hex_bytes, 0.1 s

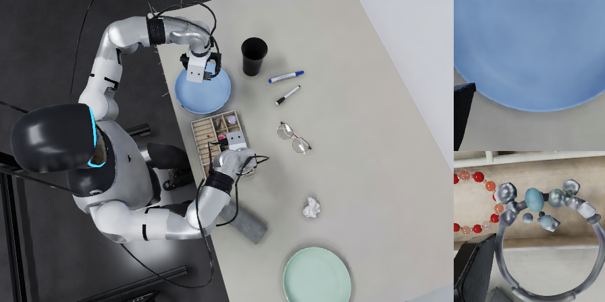R 34 852 181, -6 99 11, 98 3 22, 65. L -76 801 478, -1 100 0, -99 -1 16, 83. Camera 913, 0 97 26, 100 0 0

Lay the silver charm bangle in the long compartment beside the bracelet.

8017FD80780B7FF7EE58D800800800800800800000
